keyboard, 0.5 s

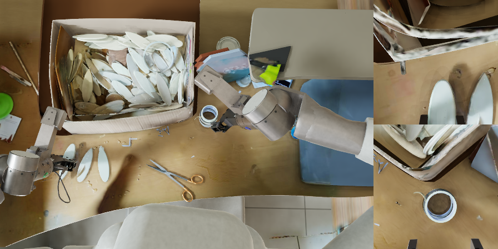R 94 948 244, -26 94 22, 66 0 75, 57. L -336 1054 144, 10 97 23, 96 -4 -26, 30. Camera 1080, 0 97 23, 100 0 0

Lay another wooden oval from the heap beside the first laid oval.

L> a1 f8 q1 x8
